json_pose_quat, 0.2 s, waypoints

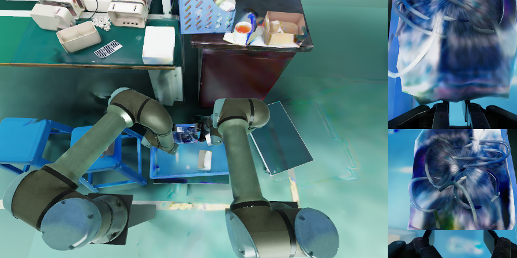R 537 -32 221, -4 34 -94, 100 9 -1, 71. L 522 168 202, 2 -23 -97, -100 -8 0, 20. Camera 53 14 1522, 38 -1 -92, 4 -100 2
{"right": {"position": [0.537, -0.032, 0.221], "rotation": [0.133, -0.665, -0.726, -0.115], "gripper": 0.071}, "left": {"position": [0.522, 0.168, 0.202], "rotation": [0.078, 0.730, -0.673, 0.088], "gripper": 0.020}}

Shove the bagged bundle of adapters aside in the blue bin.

{"right": {"position": [0.535, -0.013, 0.217], "rotation": [0.136, -0.663, -0.727, -0.118], "gripper": 0.070}, "left": {"position": [0.525, 0.177, 0.198], "rotation": [0.081, 0.728, -0.674, 0.094]}}
